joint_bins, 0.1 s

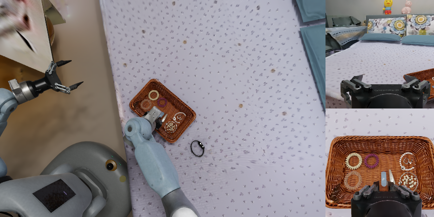R joints 32 64 -80 98 151 -11 65, 520 -33 57, 34 2 -94, 4 -100 0, 20. L joints 95 -60 -71 -134 -41 35 23, 419 325 248, 92 -27 -29, -29 -96 0, 104. Camera 453 -126 1166, 10 9 -99, 68 -73 0

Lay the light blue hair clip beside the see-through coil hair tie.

125 129 127 124 126 128 125 51 128 128 128 128 128 128 128 255
